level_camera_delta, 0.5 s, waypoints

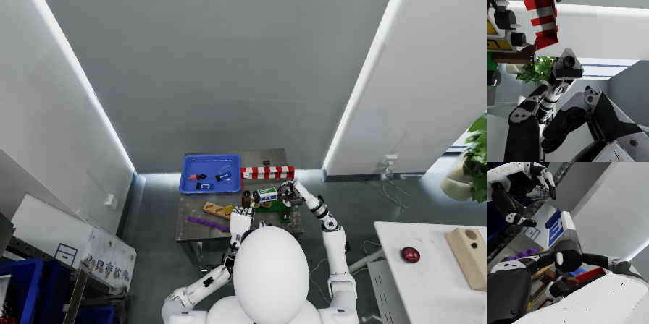R 151 891 546, -100 -4 -8, -4 -63 77, 28, tips -5 111 212, -5 156 204, -15 117 145, -33 120 143, -51 125 142. L 41 891 483, 79 -2 61, -5 -100 2, 49, tips 86 91 178, 89 168 183, 74 120 126, 90 121 117, 107 125 111. Camera 1117, 0 78 63, 100 0 0

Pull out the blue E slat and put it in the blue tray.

R499499500500500500472i500500500 L508500528498499503506t500501500i500499500
